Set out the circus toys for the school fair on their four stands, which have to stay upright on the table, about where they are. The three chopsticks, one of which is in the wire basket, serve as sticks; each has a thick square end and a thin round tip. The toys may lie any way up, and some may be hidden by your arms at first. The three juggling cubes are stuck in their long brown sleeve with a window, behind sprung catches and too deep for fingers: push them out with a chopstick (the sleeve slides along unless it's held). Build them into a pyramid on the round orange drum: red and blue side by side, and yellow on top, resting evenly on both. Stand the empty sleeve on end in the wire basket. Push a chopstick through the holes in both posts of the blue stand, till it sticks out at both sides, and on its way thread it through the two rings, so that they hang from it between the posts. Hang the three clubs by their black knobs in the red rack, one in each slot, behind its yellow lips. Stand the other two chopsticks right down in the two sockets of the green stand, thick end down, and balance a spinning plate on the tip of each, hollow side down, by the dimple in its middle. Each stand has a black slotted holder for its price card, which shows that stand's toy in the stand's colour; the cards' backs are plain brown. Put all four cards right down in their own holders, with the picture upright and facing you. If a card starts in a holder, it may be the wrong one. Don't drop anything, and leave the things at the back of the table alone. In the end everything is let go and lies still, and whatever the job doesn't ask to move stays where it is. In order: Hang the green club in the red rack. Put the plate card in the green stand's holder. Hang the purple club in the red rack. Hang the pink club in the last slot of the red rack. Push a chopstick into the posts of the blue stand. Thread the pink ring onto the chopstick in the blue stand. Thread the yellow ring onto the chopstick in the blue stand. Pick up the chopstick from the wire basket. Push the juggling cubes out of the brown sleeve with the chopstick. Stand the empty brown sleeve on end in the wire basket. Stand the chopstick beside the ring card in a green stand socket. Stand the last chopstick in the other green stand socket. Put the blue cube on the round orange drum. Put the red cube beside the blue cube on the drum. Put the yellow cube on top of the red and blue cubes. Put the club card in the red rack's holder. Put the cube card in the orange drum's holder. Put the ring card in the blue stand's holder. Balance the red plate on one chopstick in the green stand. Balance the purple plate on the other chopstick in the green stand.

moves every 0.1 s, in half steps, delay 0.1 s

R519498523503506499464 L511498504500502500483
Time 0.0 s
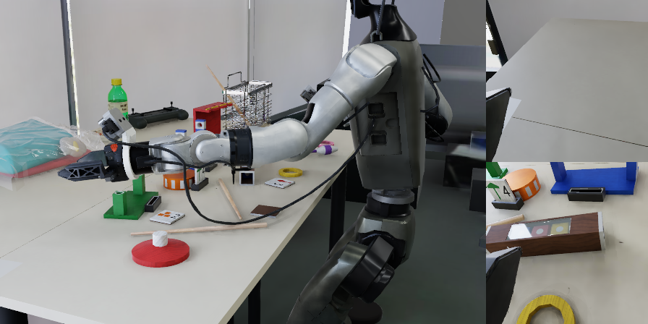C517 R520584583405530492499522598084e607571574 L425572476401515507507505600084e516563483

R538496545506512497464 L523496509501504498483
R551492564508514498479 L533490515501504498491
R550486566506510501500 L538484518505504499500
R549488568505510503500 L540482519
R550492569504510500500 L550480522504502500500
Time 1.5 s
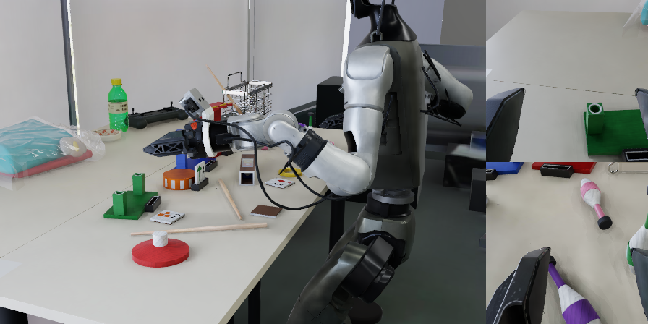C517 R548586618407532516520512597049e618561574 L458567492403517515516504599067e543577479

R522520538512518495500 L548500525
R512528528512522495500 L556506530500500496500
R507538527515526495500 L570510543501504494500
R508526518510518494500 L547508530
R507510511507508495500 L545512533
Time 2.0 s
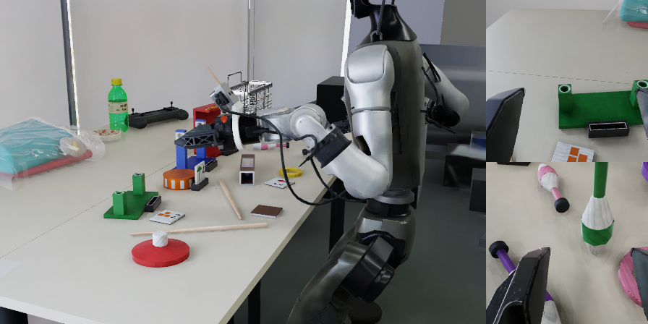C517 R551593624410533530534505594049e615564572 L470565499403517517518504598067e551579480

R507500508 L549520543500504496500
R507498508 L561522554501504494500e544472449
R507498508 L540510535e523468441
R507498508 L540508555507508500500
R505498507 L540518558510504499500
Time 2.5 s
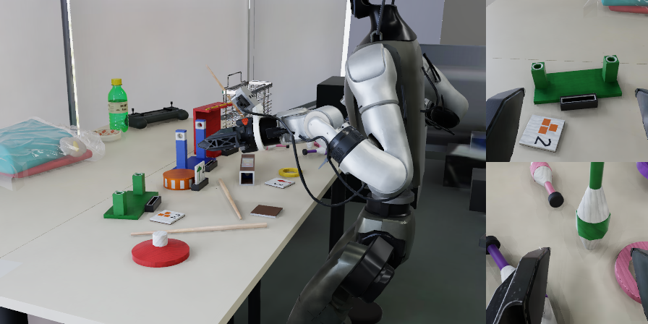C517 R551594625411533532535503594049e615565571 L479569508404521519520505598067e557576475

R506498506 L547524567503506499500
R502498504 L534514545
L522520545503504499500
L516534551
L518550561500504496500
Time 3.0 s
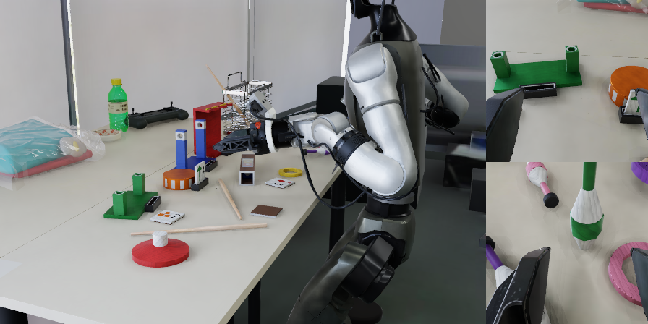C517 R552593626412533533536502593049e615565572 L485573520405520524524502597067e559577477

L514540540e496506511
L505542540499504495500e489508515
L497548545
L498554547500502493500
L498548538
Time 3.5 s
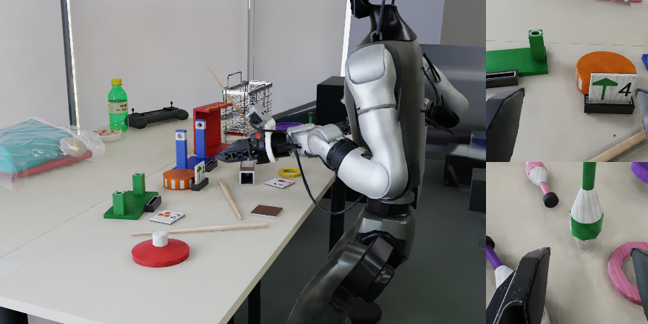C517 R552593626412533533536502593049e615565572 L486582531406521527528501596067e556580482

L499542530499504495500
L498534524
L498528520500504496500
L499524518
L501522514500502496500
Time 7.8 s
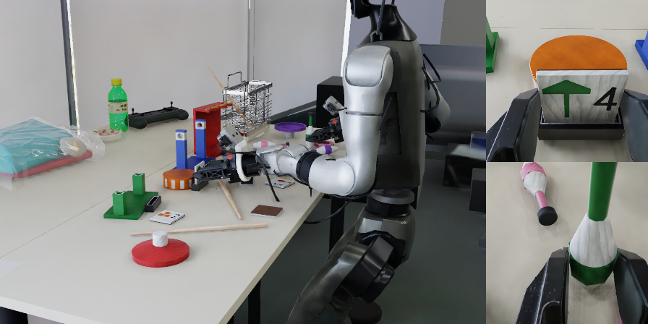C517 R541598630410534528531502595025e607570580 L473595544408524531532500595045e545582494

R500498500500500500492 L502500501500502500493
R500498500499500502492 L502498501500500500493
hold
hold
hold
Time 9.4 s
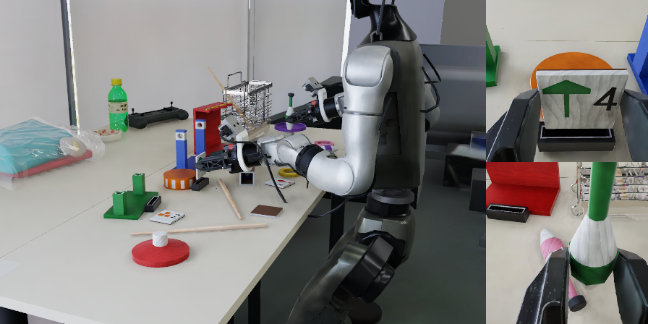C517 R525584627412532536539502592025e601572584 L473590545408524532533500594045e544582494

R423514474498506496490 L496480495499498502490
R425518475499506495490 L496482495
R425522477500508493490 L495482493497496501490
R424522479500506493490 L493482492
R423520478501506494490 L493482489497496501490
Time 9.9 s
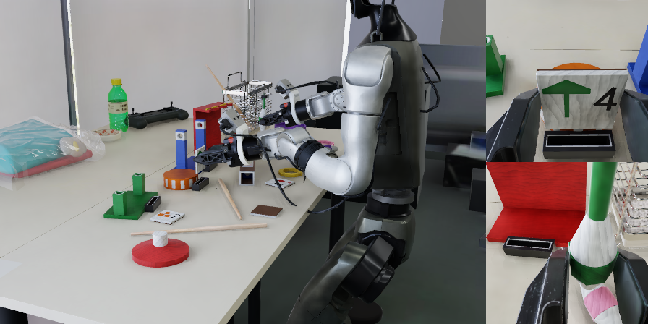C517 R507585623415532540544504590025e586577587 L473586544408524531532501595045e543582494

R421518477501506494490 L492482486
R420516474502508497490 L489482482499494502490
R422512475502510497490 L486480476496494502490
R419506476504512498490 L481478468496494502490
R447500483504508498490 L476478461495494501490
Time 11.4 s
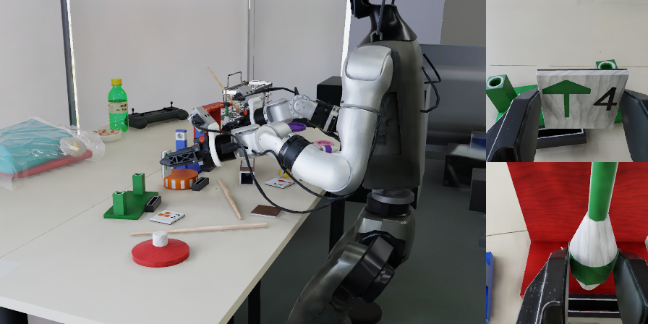C517 R485588617420535549553502585025e564578583 L458582518405525516519512597045e538578484

L474526469495490501490
L477522475495492501490
L481514482496494502490
L485510489498496503490
L490510494
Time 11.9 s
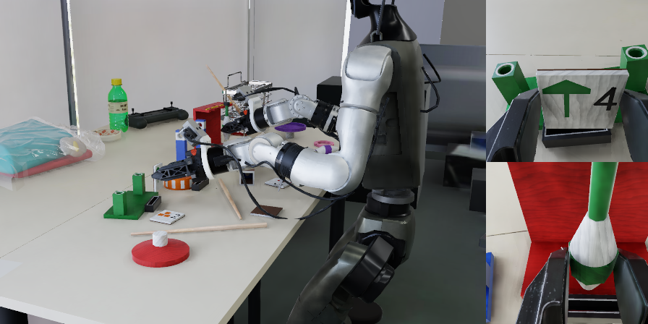C517 R485588617420535549553502585025e564578583 L455588514404526511515514598045e537578484

L491510495
L491510495
L490508497
L490504497
L491498495
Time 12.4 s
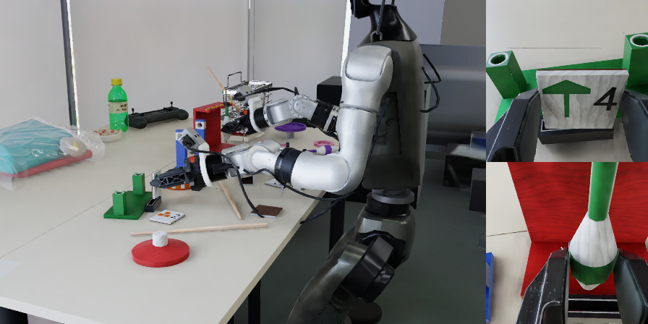C517 R485588617420534549553501585025e564578583 L454591514404526511515514598045e537579485

L494496494
L496494495
L494492494
L494494494
L496494495
L497496494
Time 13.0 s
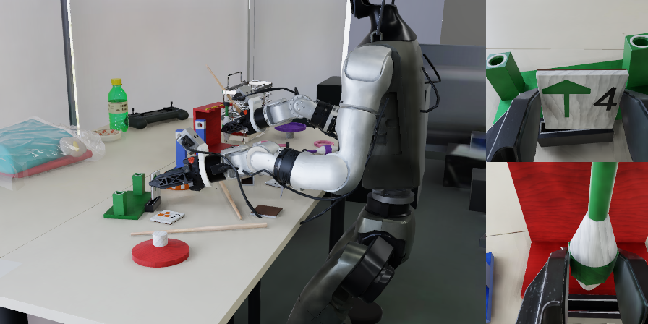C517 R485588617420534549553501585025e564578583 L453591514404526511515514598045e537579486

L498496496
L499498497
L498498499
hold
hold
hold
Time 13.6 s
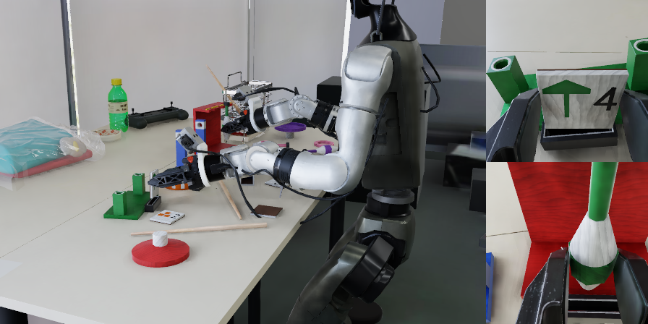C517 R485588617420534549553501585025e563578583 L453590514404525510514515598045e537579486

hold
R496498502
R493498508
R492500509
R495502513501502498490
R495502513
R493502512
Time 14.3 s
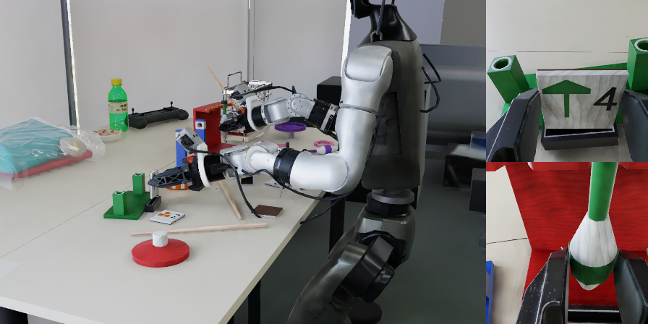C517 R483587618420534549553501585025e562577583 L453590514404525510514515598045e537579486

R493504512
R493504512
R494504510
R494504510
R494502510
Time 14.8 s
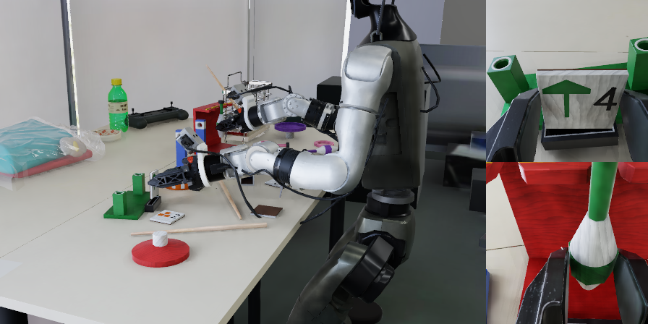C517 R481587619420534550553501585025e560576584 L453590514404525510514515598045e537579486

R494502510
R494502510
R492502509
R491502508
R492502507
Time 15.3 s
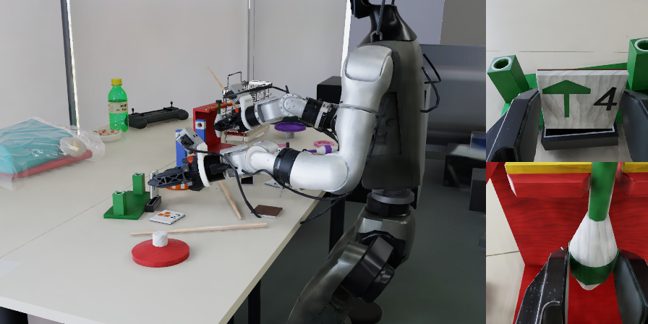C517 R480587620420534550554501584025e558575585 L453590514404525510514515598045e537579486

R493502508
R493500508
R493502508
R493504508
R494510506
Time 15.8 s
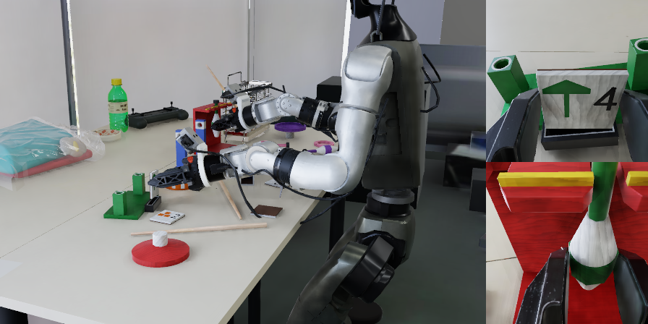C517 R478588621420534550553501585025e557574585 L453590514404525510514515598045e537579486

R498512503
R501510503
R500506500
R500506500
R501506498
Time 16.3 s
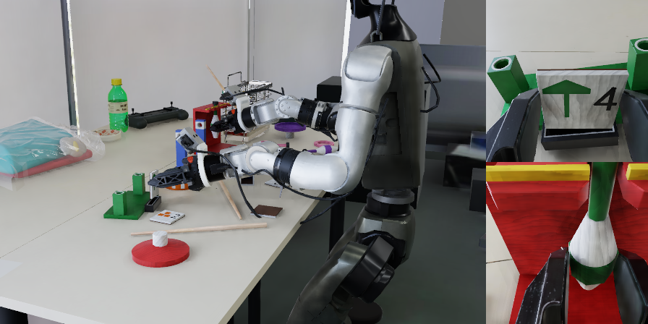C517 R477589622420533550554501584025e556574585 L453590514404525510514515598045e537579486

R501506498
R501504498
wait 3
R500502500500500500514
R500502500500500500508
hold
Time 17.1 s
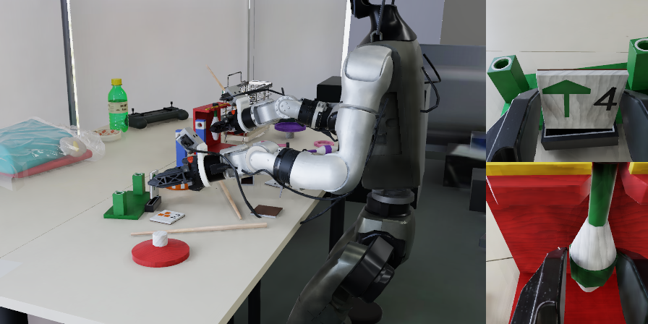C517 R478589622420534550553501585031e556574585 L453590514404525510514515598045e537579486

hold
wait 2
L501504498497500501490
L500506496
L502506497
L503506499
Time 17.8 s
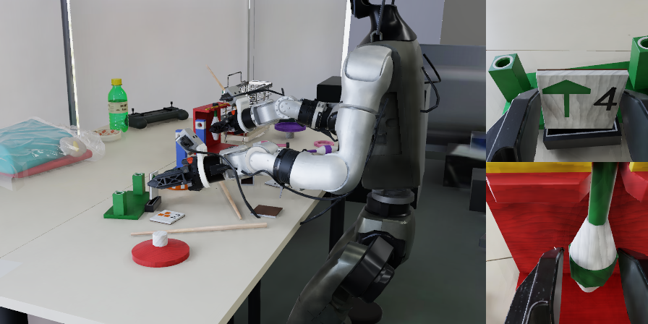C517 R477589622420534550553501584032e556574585 L453591513404525509514515598045e537579486

L503508499
L502512501
L504512505
L507510508
L507512508
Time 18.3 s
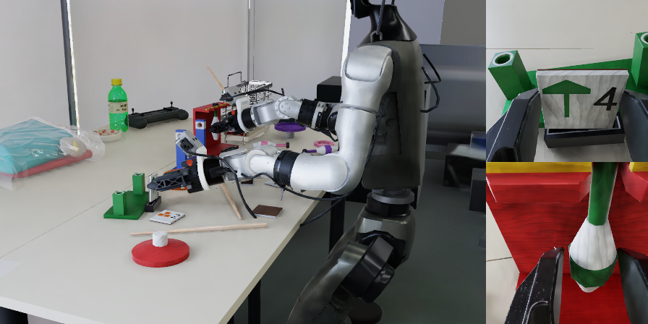C517 R477589622420534550553501584032e556574585 L453592513403524509513516598045e537579486

L506518506
L502520501512500495490
L500524496525500493490
L501522494527500493490
L502512497518500497490
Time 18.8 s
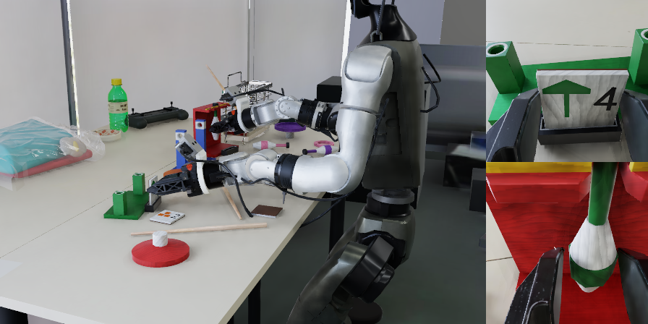C517 R477589622420534550553501584032e556574585 L452594513404524511513508599045e538579487

L503506499508500498490
L503504499
L504504500
L504504500
L503504502
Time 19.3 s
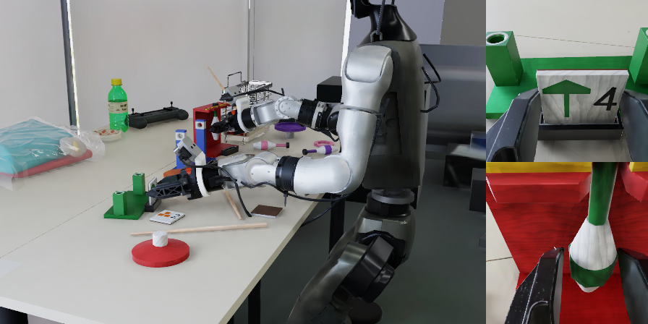C517 R477589622420534550553501584032e556574585 L452595513404525512513502599045e538579487

L503504502
L502504501
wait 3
L502502501498500499514
L502502501498500499514
L500500500500500500509
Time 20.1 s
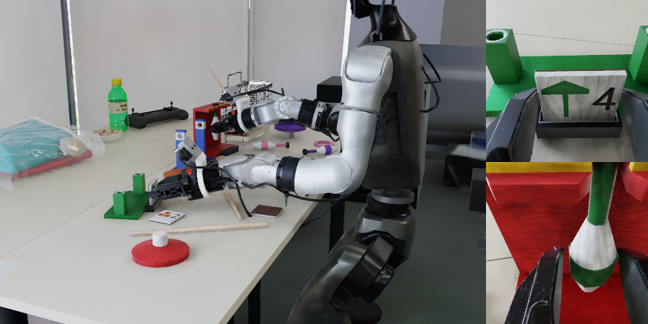C517 R477589622420534550553501584032e556574585 L453595513404525512513502599052e538580487

L499496502
L499496502
L500496500
hold
hold
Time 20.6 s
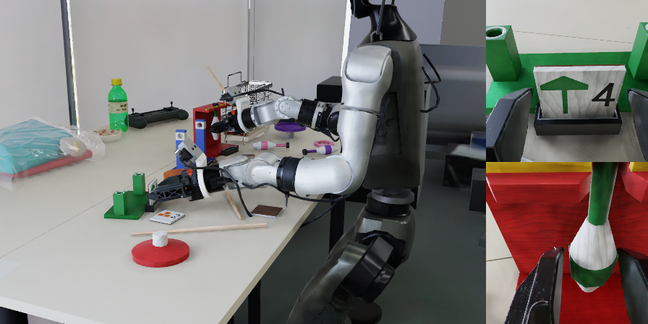C517 R477589622420534550553501585032e556574585 L453595513404525512513502599057e539580487

hold
hold
R510496494500500500512 L505498499
R521492487500500500512 L513496498
R535482476500500500507 L525494496
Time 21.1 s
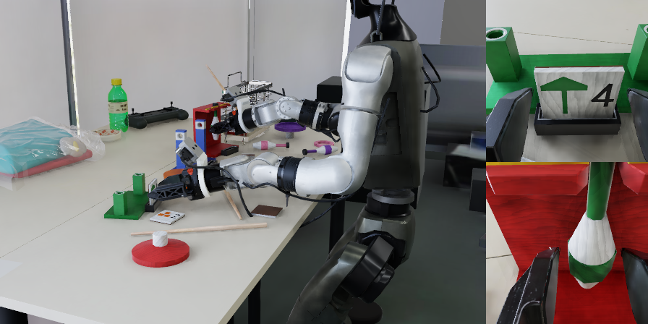C517 R479589622420534550554501584040e558575585 L453595513404525512513502599057e540580486

R543474470 L534492497
R547472467498492492500 L546486497
R549474468497486482500 L553482496
R548482482496480472500 L535484500
R551492492495478465500 L512490503
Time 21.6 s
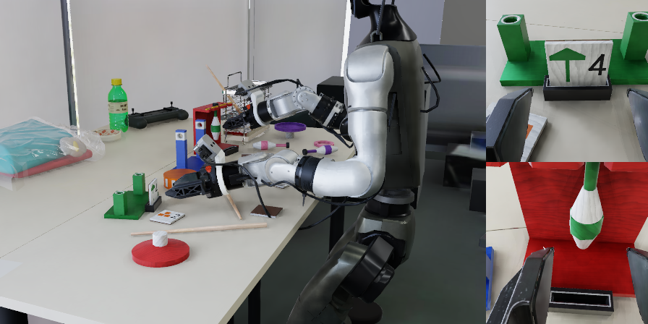C517 R488585616421539547549497587044e564577586 L462593512404525512513502599057e547580483

R553502501494478462500
R552502502493476461500
R556506507493476461500
R559510509493476461500
R565514508492476463500
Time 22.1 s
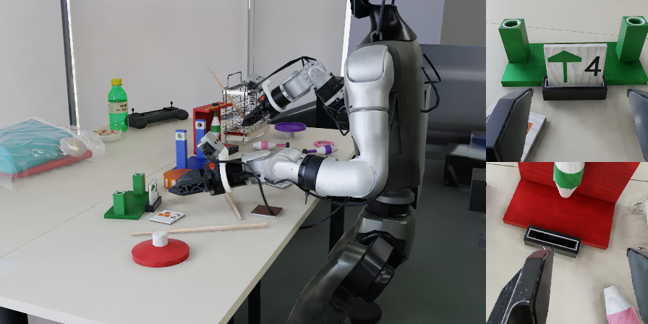C517 R500584618429562533531487594044e566571596 L463592512404524512513502599057e548580483

R565512508492478463500
R571516502490478462500
R576522493488476461500
R581520492490476462500
R580514489490478466500
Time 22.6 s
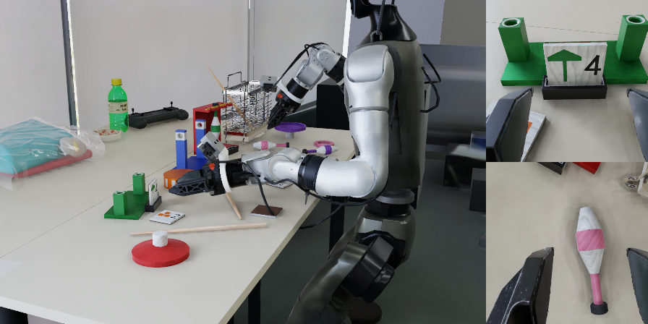C517 R516587621446582520509483598044e575557608 L463592512404525512513502599057e548580483

R552506491491486479500
R550502490493488480500e537440512
R562504490493486475500e541428510
R556502491496488479500
R551502481492486482500
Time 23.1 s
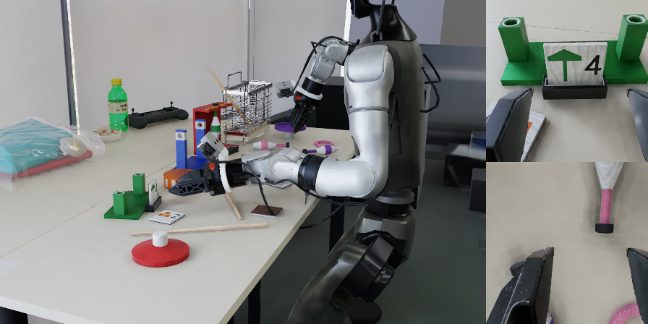C517 R531589619464593511493486599044e585543612 L463592512404525512513502599057e548580483

R555500486495486481500
R551494495499488481500e524438495
R535490500501490487500e512442495
R526490495498492487500
R524496491495492488500
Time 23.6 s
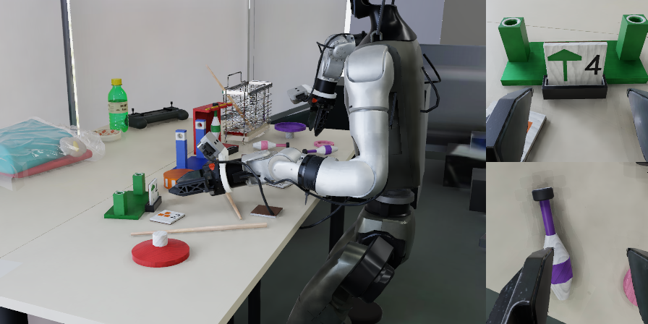C517 R544590616480598505480491598044e589533611 L463592512404525512513502599057e548580483

R518494497499494490500
R517494503500496493500
R507490508
R506490510504496493500e491468495
R504488509505492491500e480464498
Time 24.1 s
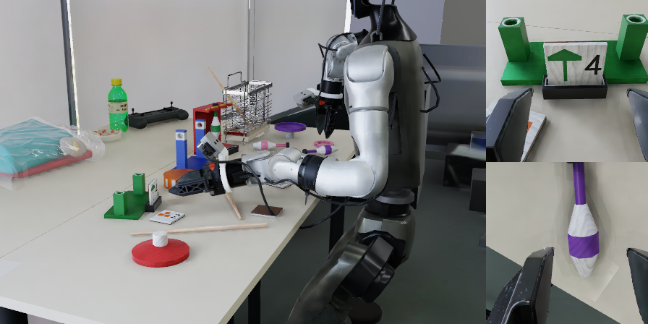C517 R549591613488599500474496596044e590530611 L463592512404525512513502599057e548580483

R515496502500492484500
R523504497496494479500
R517502507502498485500
R523506511503504488500
R512500512503504495500
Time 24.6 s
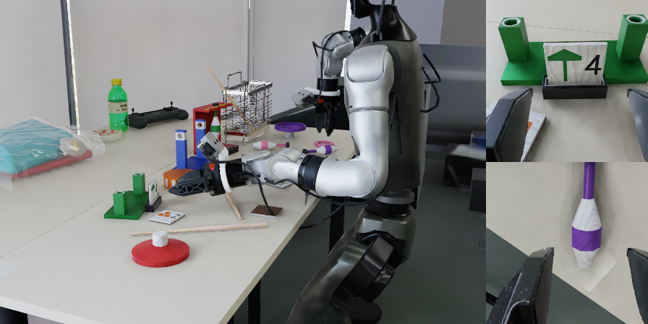C517 R550590612497600499466500594044e587528611 L463592512404525512513502599057e548580483

R500496512
R496494511
R498494511
R497494510
R496496507
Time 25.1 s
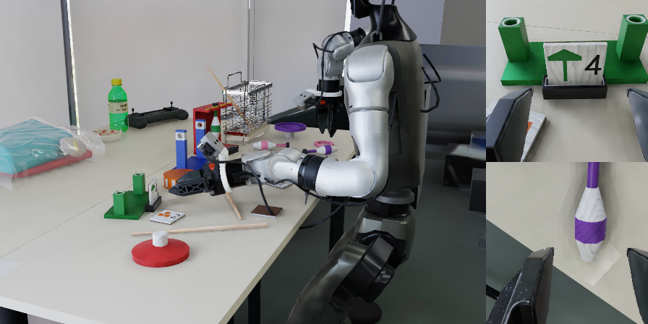C517 R551591613499600500466500594044e587528611 L463592512404525512513502599057e548580483

R497498505
hold
hold
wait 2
R503520499
R503536499
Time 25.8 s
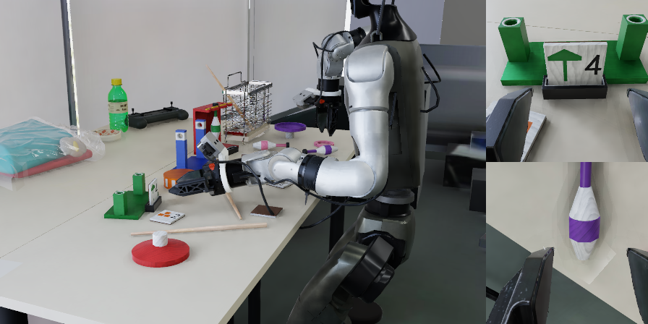C517 R551591614498600500467499594044e587528611 L463592512404525512513502599057e548580483

R504542498
R504536500
R503530502
R504526500
R502522501
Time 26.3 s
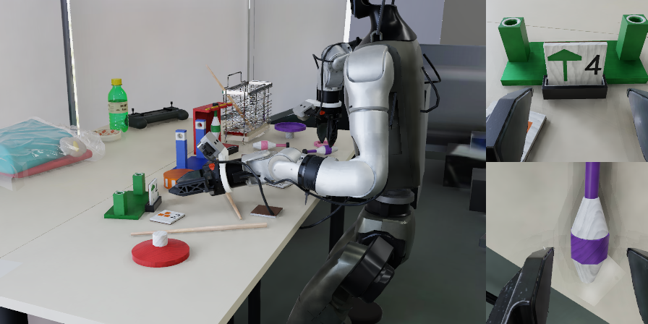C517 R551598613498600500467499594044e587534612 L463592512404525512513502599057e548580483

R500518500
R501518498
R500516500e495502501
R500516500e495500501
R502512497
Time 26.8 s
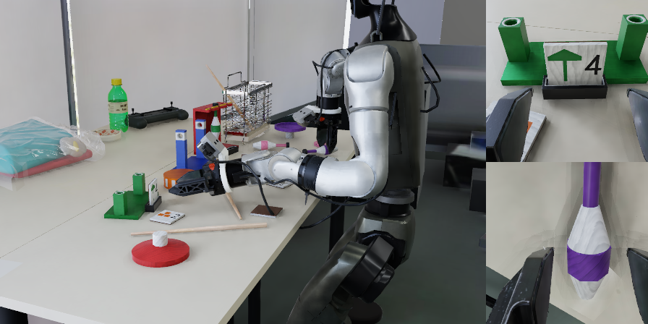C517 R551602614498600502466498594044e586536612 L463592512404525512513502599057e548580483

R505508491
R502504492
R501502491
R502502492
R502502492
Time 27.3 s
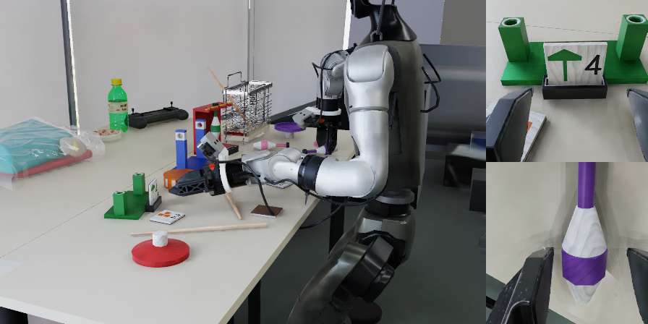C517 R551603614498600502466497594044e586536612 L463592512404525512513502599057e548580483

R501502494
R500502496
hold
hold
R500500500498500499471
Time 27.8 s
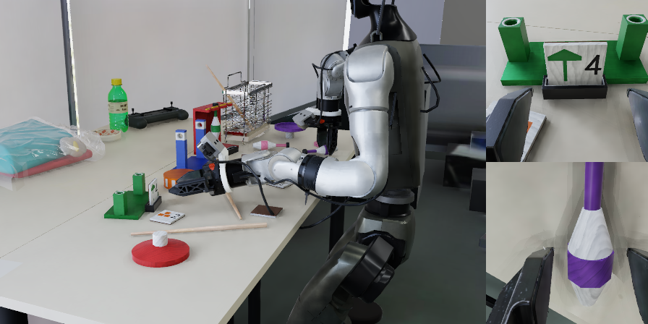C517 R551603614498600501467498594044e586536612 L463592512404525512513502599057e548580483

R500500500498500499471
R500500500500500500484
R501500503500500500492
R501500503500500500492
R501500503500500500493
R496468502
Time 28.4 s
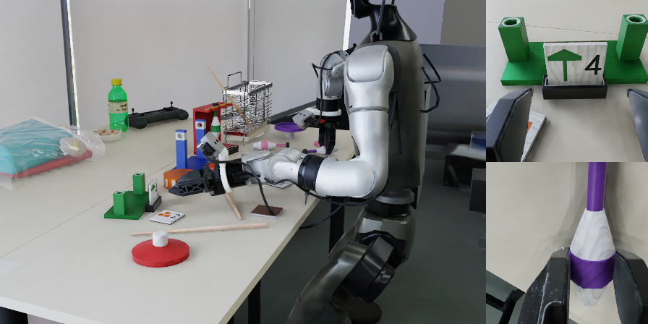C517 R551603613499600500467500594024e586536612 L463592512404525512513502599057e548580483

R493436505
R468416511502504508490
R448420514499506518490
R441432519498512527490
R441442526500518535490
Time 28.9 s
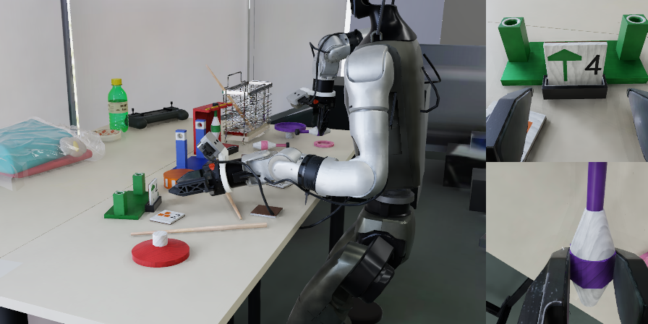C517 R545589616492600502468496595023e585529612 L463592512404525512513502599057e548580483

R431448523501520542490
R421448524503518546490
R414448524504518549490
R419454524503518546490
R421462524503520546490
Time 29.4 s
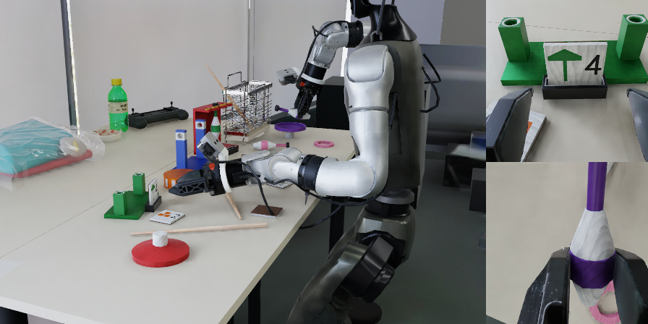C517 R531580622464593507485486598023e586528611 L463592512404525512513502599057e548580483

R421466524503520546490
R423470520503520546490
R426472520505518547490e494536503
R428476516505518547490e495540501
R431482515504518549490
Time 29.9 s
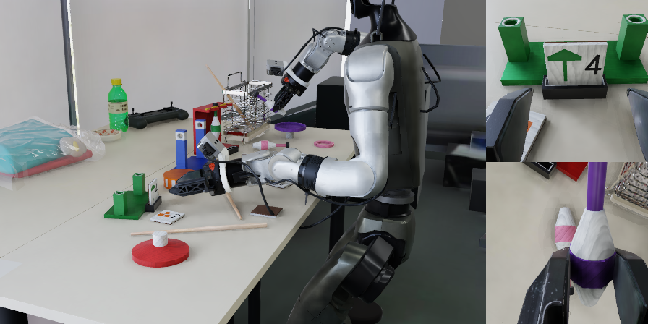C517 R516576626438577517504482598024e584537612 L463592512404525512513502599057e548580483

R436492511503518546490
R439494513508520546490
R444496513510520547490
R448502509508520546490
R453504505510518547490
